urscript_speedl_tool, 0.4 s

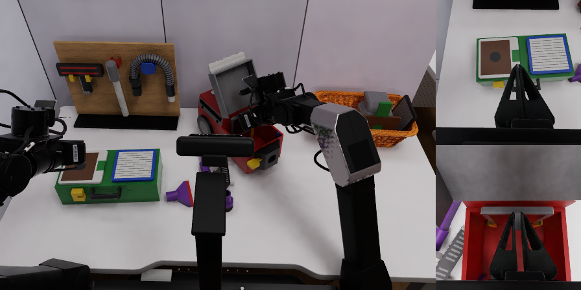R 79 738 843, -45 61 65, 82 1 57, 6. L -328 606 592, 2 57 82, 100 0 -3, 0. Camera 859, 0 71 70, 100 0 0

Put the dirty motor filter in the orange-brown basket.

speedl(in_tool([0.067, 0.000, -0.118, 0.00, -0.04, 0.02]), a=5) # right
rq_move(255) # right
speedl(in_tool([0.000, 0.000, 0.000, 0.00, 0.00, 0.00]), a=5) # left
rq_move(255) # left
